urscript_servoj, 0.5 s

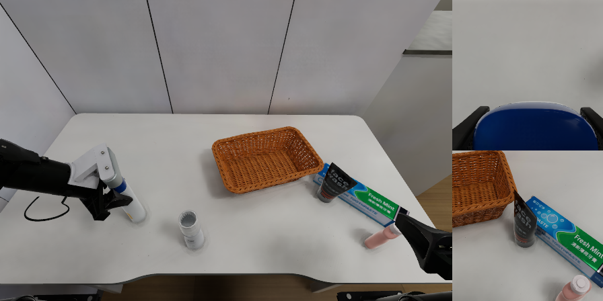R joints 3 0 -28 -4 65 1, 105 -317 269, 83 2 -55, 2 -100 -1, 100. L joints 5 81 -29 -47 38 99, 243 231 123, 29 -44 -85, -84 -55 0, 55. Camera 0 -4 552, 65 -2 -76, -1 -100 1
servoj([0.0519, -0.0025, -0.4812, -0.0692, 1.1292, 0.0203]) # right
rq_move(0) # right
servoj([0.0813, 1.4159, -0.5065, -0.8279, 0.6692, 1.7319]) # left
rq_move(114) # left

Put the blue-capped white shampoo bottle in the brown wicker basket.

servoj([0.0104, 1.2532, -0.7239, -0.5871, 0.9238, 1.3363]) # left
rq_move(218) # left
